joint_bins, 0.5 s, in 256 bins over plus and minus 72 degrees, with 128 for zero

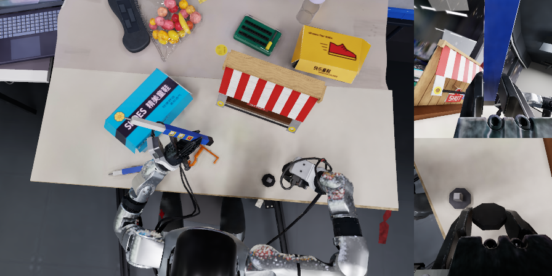R joints -47 -96 55 -1 50 7 60, 265 -220 57, 21 56 -80, 95 -31 4, 42. L joints -11 32 -2 -32 -77 11 -20, 290 68 222, 60 -63 49, -79 -41 45, 18. Camera 154 24 919, 19 3 -98, 17 -99 1

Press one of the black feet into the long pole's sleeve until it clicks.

120 126 120 98 144 150 98 90 128 128 128 128 128 128 128 8
